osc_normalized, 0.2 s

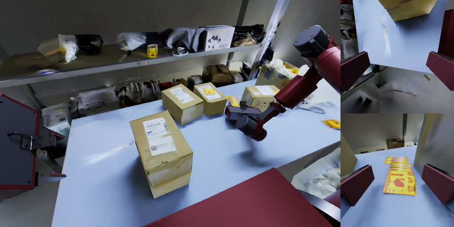R 565 -617 32, 86 -44 -25, -46 -89 -1, 76. L 367 157 249, 30 -25 -92, -95 -1 -31, 92. Base. Head -22 42. Camera 90 -22 556, 69 -27 -67, -37 -93 0

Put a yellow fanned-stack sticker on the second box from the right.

[0.030, 0.001, 0.013, -0.010, -0.001, 0.018, -0.66, 0.000, 0.000, 0.000, 0.000, 0.000, 0.000, -0.99, 0.000, 0.000, 0.002, 0.000, 0.000]
